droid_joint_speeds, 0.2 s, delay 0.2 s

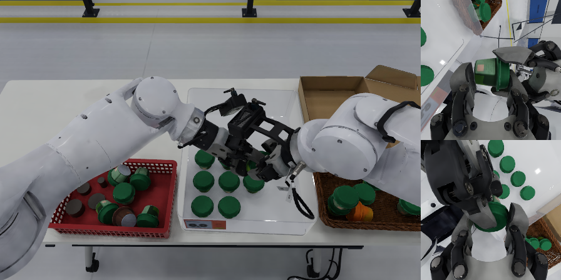R joints 3 -46 1 -105 -4 10 61, 467 -74 241, 32 39 -87, 78 -62 1, 60. L joints 7 -74 -3 -51 -50 -10 -68, 471 -67 235, -23 -85 -47, -30 -40 87, 54. Camera 153 18 773, 57 2 -82, 1 -100 -2

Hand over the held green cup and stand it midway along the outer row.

[0.00, 0.00, 0.00, 0.00, 0.00, 0.00, 0.00, 0.57, 0.00, 0.00, 0.00, 0.01, 0.00, -0.01, -0.02, 0.44]
